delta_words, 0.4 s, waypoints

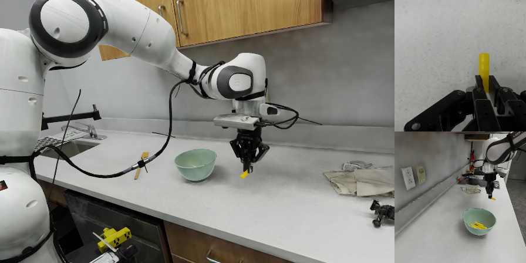R 107 373 684, -13 98 -12, -71 -1 70, 13. Camera 473, -5 31 95, 99 15 0

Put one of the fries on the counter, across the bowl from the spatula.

R right 35 down 74 near 5 tipnear 2 ccw 1 tipleft 1 close 13
